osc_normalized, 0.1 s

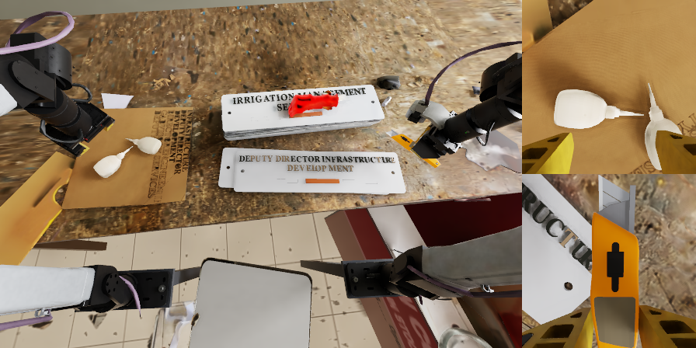R 307 -422 90, 12 16 -98, 71 -71 -3, 27. L 345 388 120, 21 30 -93, 83 -56 1, 56. Camera 60 -2 557, 37 -2 -93, -4 -100 1

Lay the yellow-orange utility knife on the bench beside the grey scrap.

[0.007, -0.136, -0.019, -0.003, 0.002, -0.154, 0.53, 0.044, -0.036, -0.005, -0.105, 0.052, 0.033, -0.44]
